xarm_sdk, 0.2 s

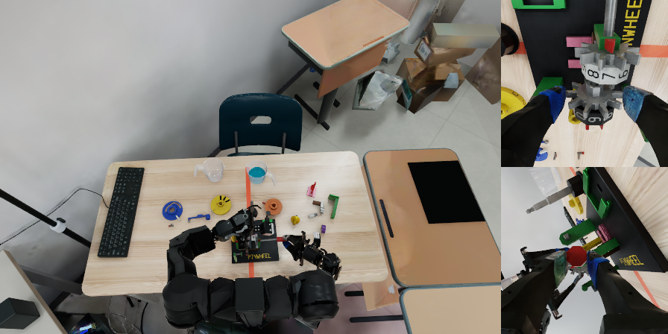R 249 -133 88, 58 73 -35, -50 -1 -87, 18. L 256 10 101, 0 -3 -100, -100 -3 0, 56. Camera -87 -10 1242, 50 0 -87, -3 -100 -2
right.set_servo_cartesian([249.2, -133.1, 88.5, -111.9, 21.0, -46.8])
right.set_gripper_position(168)
left.set_servo_cartesian([256.2, 9.7, 101.2, -179.9, -1.5, -88.5])
left.set_gripper_position(519)

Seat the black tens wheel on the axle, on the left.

right.set_servo_cartesian([249.1, -133.1, 88.6, -111.8, 21.0, -46.7])
right.set_gripper_position(37)
left.set_servo_cartesian([256.2, 13.1, 101.3, -179.7, -1.1, -88.3])
left.set_gripper_position(389)
